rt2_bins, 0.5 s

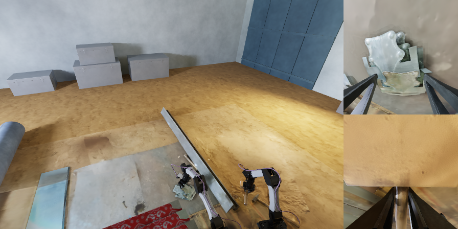R 337 -208 84, -2 1 -100, -55 -84 0, 25. L 508 379 69, 0 15 -99, 71 -70 -11, 89. Camera -596 656 1599, 84 -12 -52, -14 -99 0

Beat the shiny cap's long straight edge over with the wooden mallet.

0 128 128 128 128 128 128 255 128 127 128 128 128 128 0
